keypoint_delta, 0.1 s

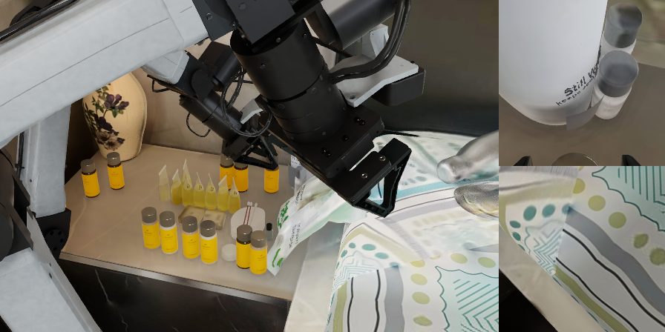R 95 300 461, 44 86 27, 52 0 -85, 98. L 39 541 897, 74 67 -2, -1 -1 -100, 37. Camera 615, 0 53 85, 100 0 0

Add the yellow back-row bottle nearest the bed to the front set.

R500500500498499504503499496 L500500500500500496500500505
